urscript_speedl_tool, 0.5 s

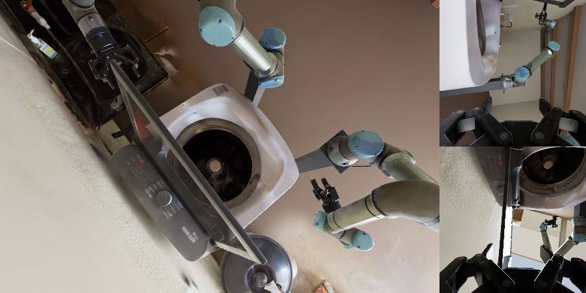R -308 758 357, 49 33 -81, 77 26 58, 87. L 453 1140 57, -43 -5 90, 13 -99 1, 88. Camera 1806, 0 98 18, 100 0 0

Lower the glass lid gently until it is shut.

speedl(in_tool([-0.031, -0.026, -0.005, 0.02, -0.05, 0.07]), a=5) # right
rq_move(0) # right
speedl(in_tool([0.000, 0.000, 0.000, 0.00, 0.00, 0.00]), a=5) # left
rq_move(0) # left
